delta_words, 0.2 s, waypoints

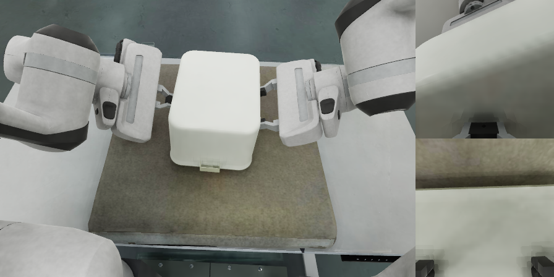R 123 444 371, -89 45 9, -10 0 -99, 77. L -79 443 386, 85 51 13, -9 38 -92, 0. Camera 549, 1 84 55, 100 -1 0

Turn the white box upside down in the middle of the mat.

R left 10 down 16 near 2 ccw 1 tipleft 1 open 1 L right 8 down 14 near 2 cw 1 tipright 1
